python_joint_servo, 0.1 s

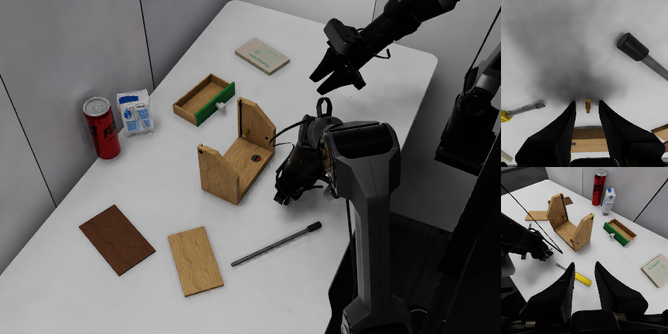R joints 5 76 -32 77 30 -105, 299 -174 161, 55 55 -63, 71 -70 0, 29. L joints -52 118 -68 20 36 117, 273 12 15, 23 -2 -97, 7 100 -1, 37. Camera -14 731 1023, 30 -57 -77, -89 -46 0
right.servo_j([0.080, 1.320, -0.557, 1.347, 0.527, -1.839])
right.gripper.move(0.029)
left.servo_j([-0.905, 2.065, -1.195, 0.342, 0.624, 2.038])
left.gripper.move(0.037)

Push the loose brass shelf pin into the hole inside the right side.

right.servo_j([0.138, 1.370, -0.595, 1.261, 0.528, -1.918])
right.gripper.move(0.023)
left.servo_j([-0.907, 2.036, -1.198, 0.328, 0.655, 2.046])
left.gripper.move(0.080)
